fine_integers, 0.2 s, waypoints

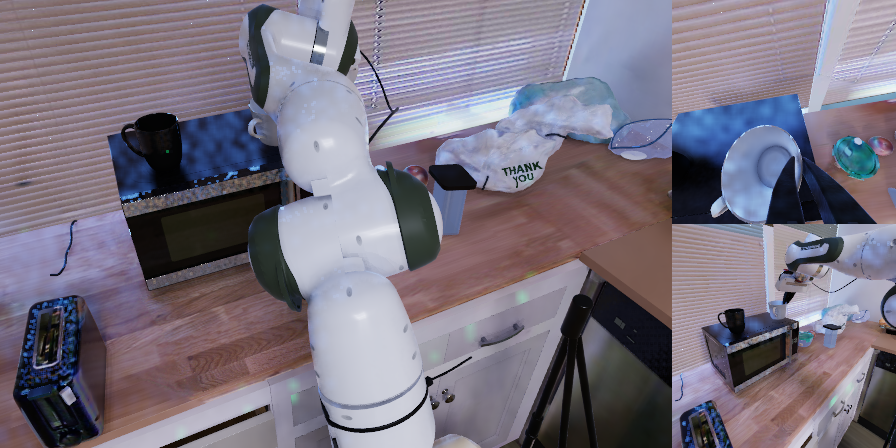R 781 -188 350, 52 3 -86, -14 -98 -12, 7. Camera -191 181 848, 71 -34 -62, -43 -90 0
78114,-18836,35008,-29383,2637,-8117,733

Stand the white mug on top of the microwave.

79610,-17783,35504,-29317,2954,-8015,144
